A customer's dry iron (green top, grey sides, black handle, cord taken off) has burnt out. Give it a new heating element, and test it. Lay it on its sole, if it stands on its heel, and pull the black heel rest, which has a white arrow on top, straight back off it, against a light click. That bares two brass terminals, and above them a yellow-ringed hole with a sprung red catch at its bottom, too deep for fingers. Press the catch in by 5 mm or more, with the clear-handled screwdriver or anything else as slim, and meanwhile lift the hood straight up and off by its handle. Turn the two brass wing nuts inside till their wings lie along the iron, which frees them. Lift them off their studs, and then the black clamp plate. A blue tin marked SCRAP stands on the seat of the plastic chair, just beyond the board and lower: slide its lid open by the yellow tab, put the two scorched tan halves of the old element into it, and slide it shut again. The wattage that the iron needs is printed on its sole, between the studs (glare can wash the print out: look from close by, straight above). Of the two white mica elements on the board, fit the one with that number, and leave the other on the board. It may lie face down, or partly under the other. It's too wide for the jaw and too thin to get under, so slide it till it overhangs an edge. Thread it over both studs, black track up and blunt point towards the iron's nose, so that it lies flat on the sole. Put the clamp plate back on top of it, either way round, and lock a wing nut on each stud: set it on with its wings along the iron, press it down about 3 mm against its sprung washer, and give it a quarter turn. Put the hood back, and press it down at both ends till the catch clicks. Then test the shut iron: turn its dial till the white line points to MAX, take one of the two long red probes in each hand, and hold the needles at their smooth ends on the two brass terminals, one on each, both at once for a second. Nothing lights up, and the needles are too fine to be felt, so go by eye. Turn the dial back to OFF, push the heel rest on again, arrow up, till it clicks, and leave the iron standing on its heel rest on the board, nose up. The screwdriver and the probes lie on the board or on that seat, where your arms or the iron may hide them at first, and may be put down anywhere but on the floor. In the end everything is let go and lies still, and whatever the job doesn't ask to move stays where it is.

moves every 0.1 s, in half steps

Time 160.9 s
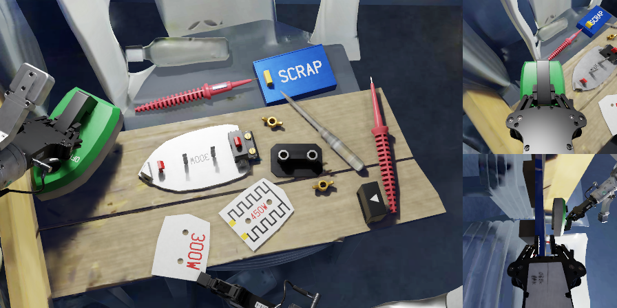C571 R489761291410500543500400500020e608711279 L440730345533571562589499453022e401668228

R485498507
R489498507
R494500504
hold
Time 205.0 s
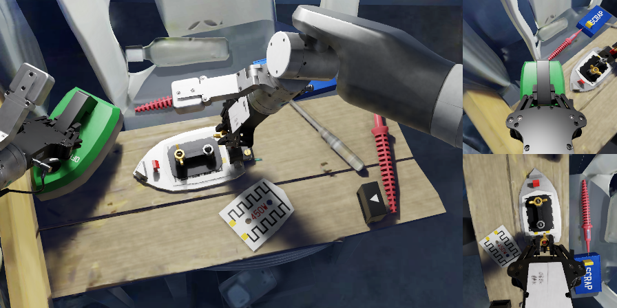C571 R497743345458591492483500598016e589659311 L440730345533571562589499453022e401668228

R471496487500488500490
R478498490500490500490
R485498494502494501490
R490502498
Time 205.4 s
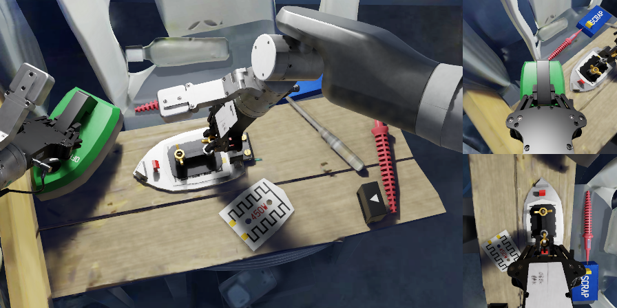C571 R493743343458590490477500597016e585659311 L440730345533571562589499453022e401668228

R492508499500496500490
R493512495
R494514498500496500490
R493514497
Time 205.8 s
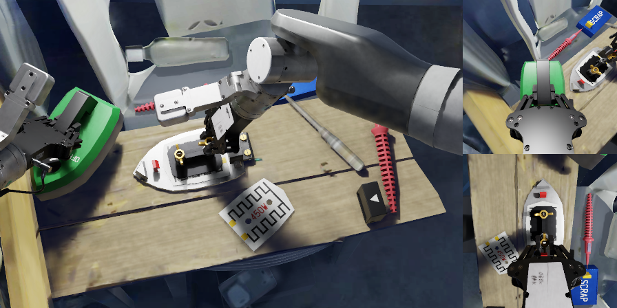C571 R491745343458590489475500597016e584660311 L440730345533571562589499453022e401668228

R494508498
R499504497
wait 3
R498504499
R497510501
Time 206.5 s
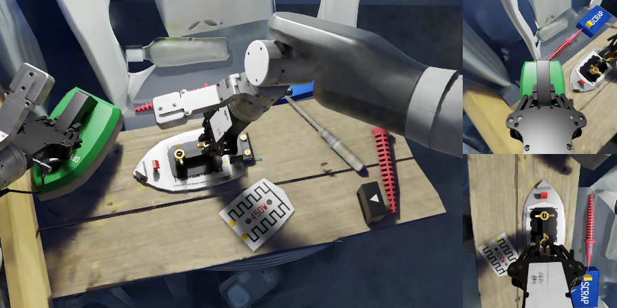C571 R491746343458590489474500597016e583661311 L440730345533571562589499453022e401668228

R498516499
R500518500
R500516500
R499514502
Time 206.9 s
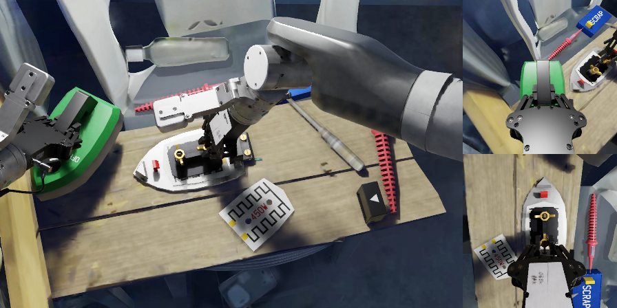C571 R491749343458590489474500597016e582662311 L440730345533571562589499453022e401668228

R500514500
R500510500
R500508500
R500510500501502498490
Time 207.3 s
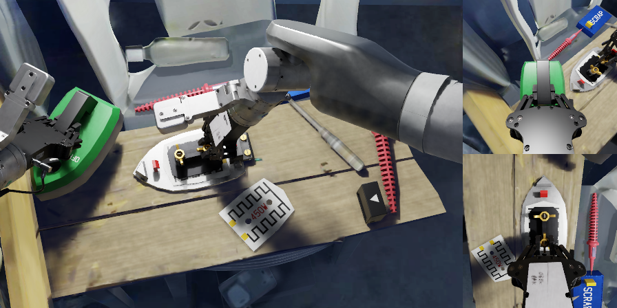C571 R491751343458590489474500597016e582663311 L440730345533571562589499453022e401668228

R500508500501512498490
R500506500498518499490
R503504499498524499490
R503504499500530500490
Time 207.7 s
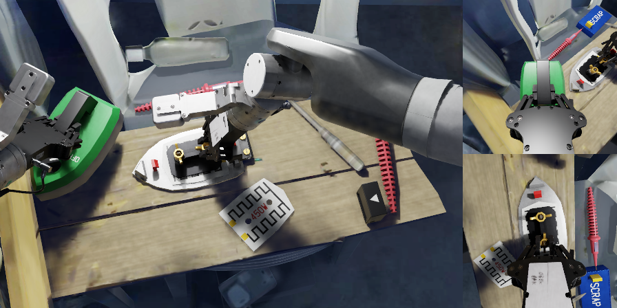C571 R490751343458590496489500599016e584665311 L440730345533571562589499453022e401668228

R503504499500534500490
R503504497498536499490
R503504497498536499490
R503504497498538499490
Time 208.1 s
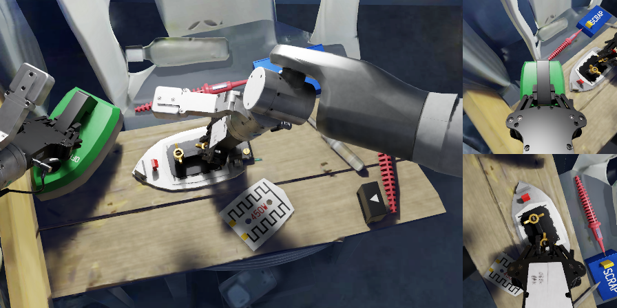C571 R490751344458591507516499599016e588671310 L440730345533571562589499453022e401668228

R501504496498538499490
R501504496500538500490
R501506496499536502490
R502506494497536501490
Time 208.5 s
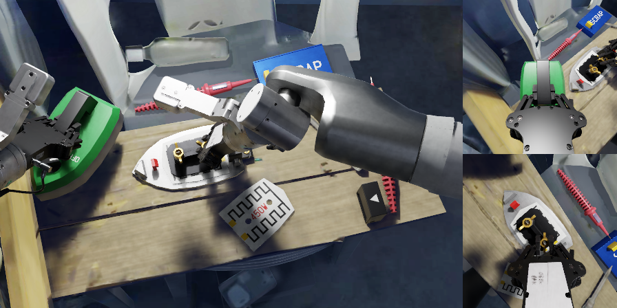C571 R490751344462590519543499590016e590681307 L440730345533571562589499453022e401668228

R502506494497538501490
R500506494497538501490e491518495
R500506494497536501490e489502500
R504506495499534497490
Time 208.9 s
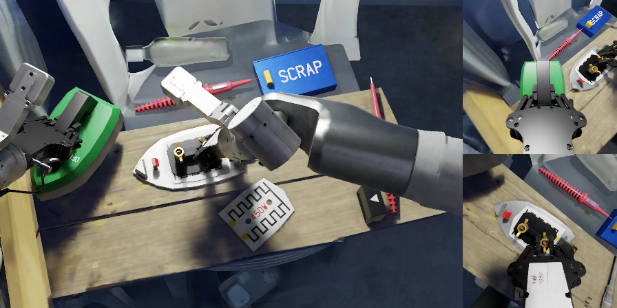C571 R491751345468590529566500575016e588687305 L440730345533571562589499453022e401668228

R500506494499536497490
R500506494498536499490
R500506494498536499490
R500506494498536499490
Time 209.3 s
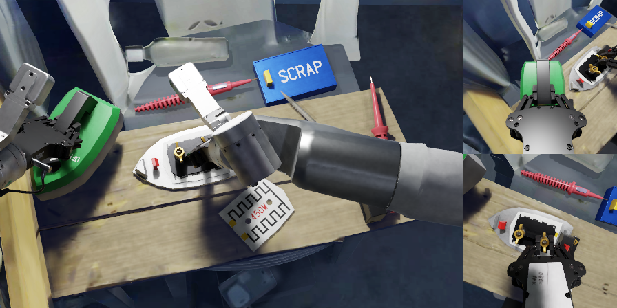C571 R491751345477590537584499554016e584690304 L440730345533571562589499453022e401668228

R500506496498536499490e473498503
R500506496497538501490e474490507
R501504496498532499490
R500506496498528499490
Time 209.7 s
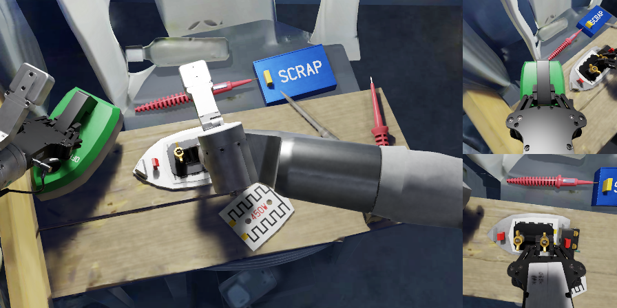C571 R492751345487590541595500530016e579690304 L440730345533571562589499453022e401668228

R500506496498516499490
R500506496e494490504
R500506496e498490506
R501504498
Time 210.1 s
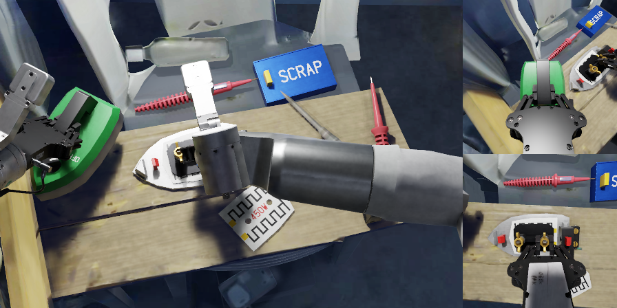C571 R491751344489590541597500526016e577689305 L440730345533571562589499453022e401668228

R501504498
R501506498
R501504498
R501504498
R501504498
R501504498
R501504498
R501504498
R501504498
R501504498500500500514
R501504498500500500514
R501504496500500500511
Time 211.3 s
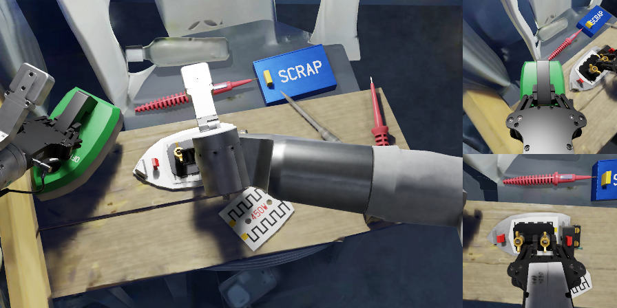C571 R491752344489591541596500526027e577689305 L440730345533571562589499453022e401668228

hold
hold
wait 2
R503478493 L526492495500510500490
R506458483500498500500 L551486489500522500490
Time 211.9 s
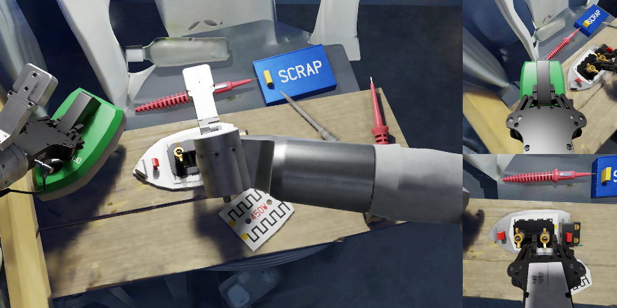C571 R492750342489591540597501526028e579687305 L443729345536571560586499449022e401668229

R513456483508486507500 L570480490500530500490
R521466484514478514500 L572478495500532500490
R523486483507482509500e560470505 L554482499500524500490
R523490479509480510500e561466502 L549484499502526501490
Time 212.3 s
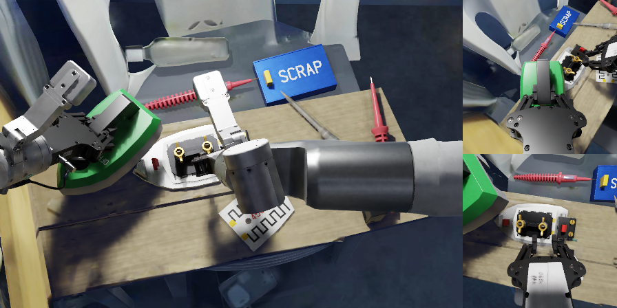C571 R495744338476587543592506538028e590680307 L456725343548571551574499433022e402667234

R526480482516474515500 L559482497503534499490
R536484473517472513500 L567484498501538498490
R535488468518472513500 L562488500500538500490
R533492463519474512500 L566494501502536501490
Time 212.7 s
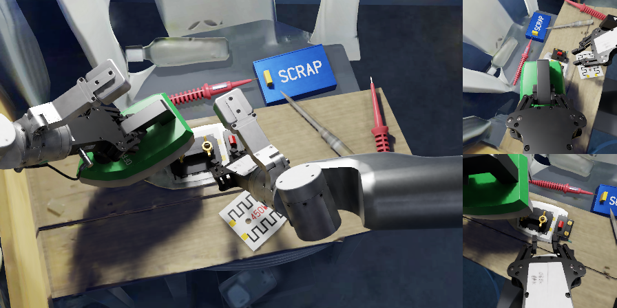C571 R500740334458577549582508557028e605677304 L469723342560571537553499415022e405667242

R536494462520476510500 L572498502502536501490e526512555
R522498476511486506500 L544500502500522500490e519512535
R521500478509490504500 L547502505501518498490
R519494479517486506500 L554506505500522500490
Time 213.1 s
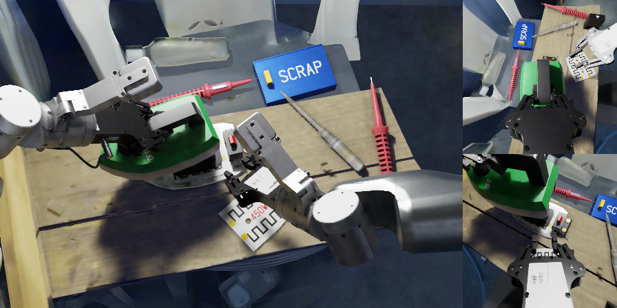C571 R504738329448568552574505567028e616676299 L479723342566571526537500407022e409668250

R523500474515484506500 L565506503500526500490
R528500472512484507500 L543514505500518500490
R528496472512484509500 L524520505500510500490
R526498476510486508500 L515524501500506500490
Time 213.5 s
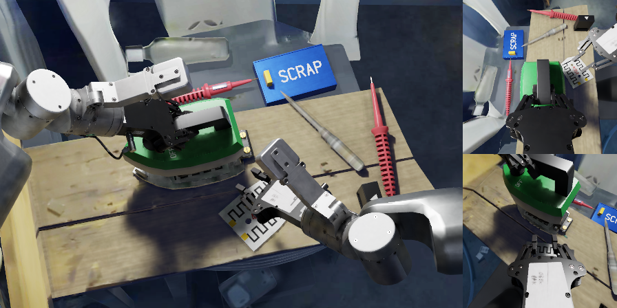C571 R509737324438559552565502576028e625674293 L487725343568571519526500403022e414669257

R518500486507492505500 L509518499
R516500487503494503500 L505510498
R512498485503494503500
R515500489504496501500
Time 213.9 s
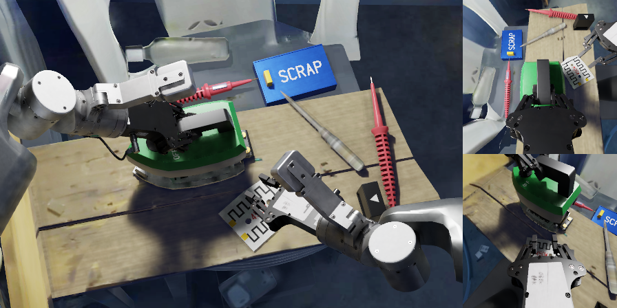C571 R512737322434555551561500579028e630673289 L488727343568571518525500403022e415670258

R512500490501494503500
R511498489501494503500
R512498492503496503500
R508498490
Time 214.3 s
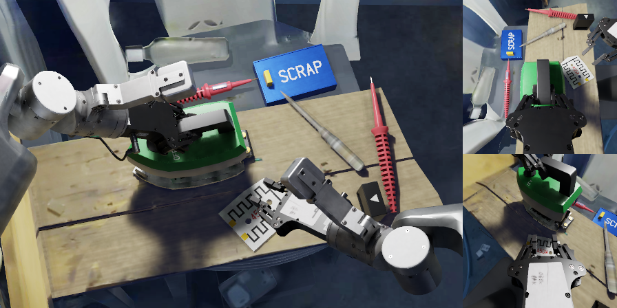C571 R514736320431553549558500581028e633672286 L488727343569571518525500403022e415670258

R506502496
hold
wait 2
L498508499497502501490
L499516497
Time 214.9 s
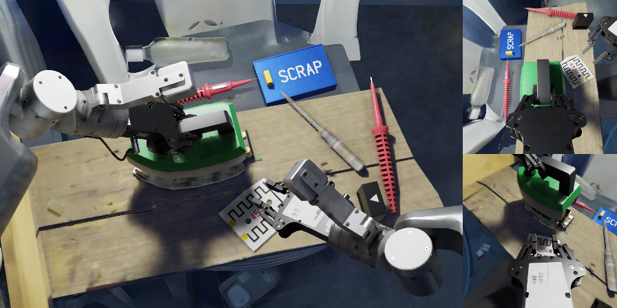C571 R514736320431553549558500581028e633672285 L488728343568571517524499403022e415670258

L496528499501500498490
L496536499
L494542498500498496490
L494534498
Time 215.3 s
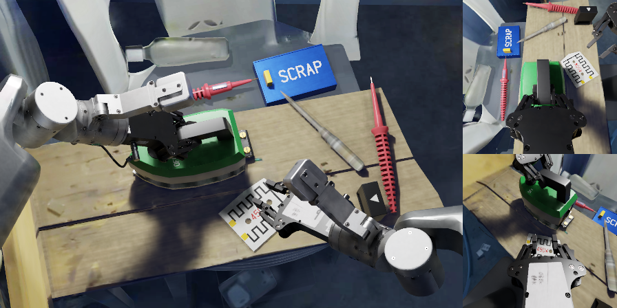C571 R514736320431553549558500581028e633672285 L488735343570569517524499403022e416673258

L496526499
L498518499
L500516500
L500512500
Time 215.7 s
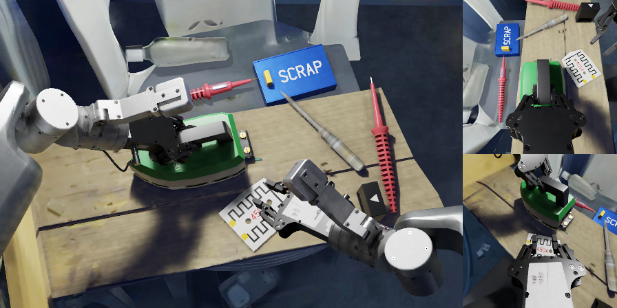C571 R514736320431553549558500581028e633672285 L488738343571569517525499403022e416675258

L498514499
L496518500
L496516499
L494516498
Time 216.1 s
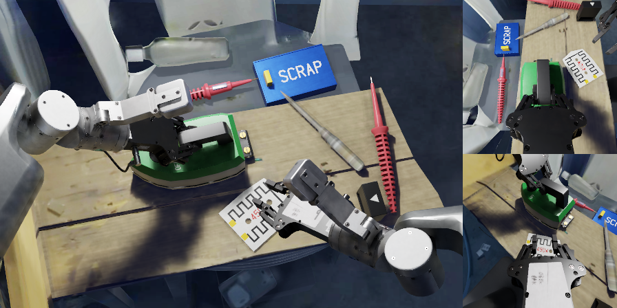C571 R514736320431553549558500581028e633672285 L488740343571568517524500403022e417675258

L493518497
L493514497
L494510498
L494508498
L494508498
L494508498
L494508498
L496508499
L496506499
L496506499
L496506499
L496504499
L496504499
L496506499
L496506499
L496506499
L496506499
L496504499
L500506500
L503506499498500506490
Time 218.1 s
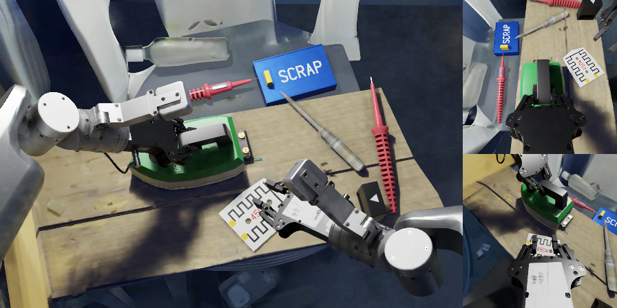C571 R514736320431553549558500581028e633672285 L488741343571569517524499403022e417676258

L503506499498500506490
L504504500498500506490
L503504499
L504504500
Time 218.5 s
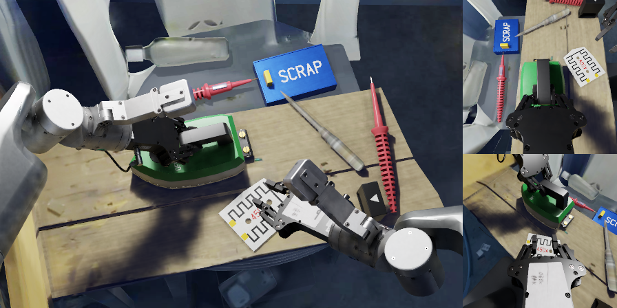C571 R514736320431553549558500581028e633672285 L488741343569570517525499403022e417675259

L503498499
L503492497
L501484496
L501474498
